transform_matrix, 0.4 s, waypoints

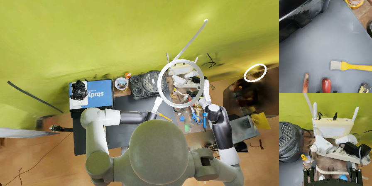R 458 -332 212, 81 14 -57, 16 -99 -2, 69. L 305 -45 33, 20 -10 -97, -44 -90 0, 31. Camera 33 40 1360, 34 0 -94, -6 -100 -2
right matrix: 0.568 0.161 0.807 0.458 0.078 -0.987 0.143 -0.332 0.819 -0.018 -0.573 0.212; gripper: 0.069
left matrix: 0.874 -0.441 0.204 0.305 -0.430 -0.897 -0.099 -0.045 0.227 -0.002 -0.974 0.033; gripper: 0.031

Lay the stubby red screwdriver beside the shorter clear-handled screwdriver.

right matrix: 0.568 0.162 0.807 0.459 0.078 -0.987 0.143 -0.332 0.819 -0.018 -0.573 0.212
left matrix: 0.881 -0.429 0.200 0.305 -0.419 -0.903 -0.092 -0.045 0.220 -0.002 -0.975 0.019; gripper: 0.032
